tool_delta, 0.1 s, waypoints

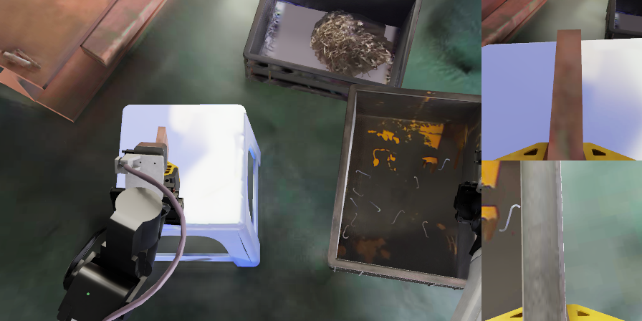R 386 918 265, 16 83 54, 98 -7 -17, 13. L -149 800 276, 7 47 88, 100 -2 -7, 14. Camera 1102, -2 94 34, 100 3 0

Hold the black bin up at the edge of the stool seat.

R465503534509494498487 L477505510498492502494
